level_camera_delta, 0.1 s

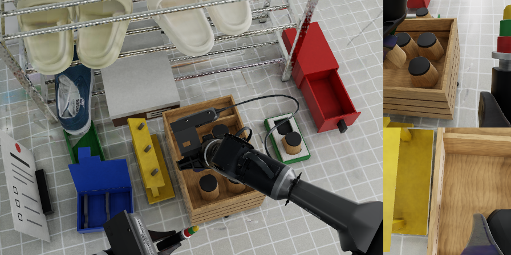R 28 832 351, -18 89 42, 93 1 37, 38. L -38 766 149, 74 51 43, 41 15 -90, 16. Camera 997, 0 90 44, 100 0 0

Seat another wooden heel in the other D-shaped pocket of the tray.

R510461484491500523462 L500500500500500500484
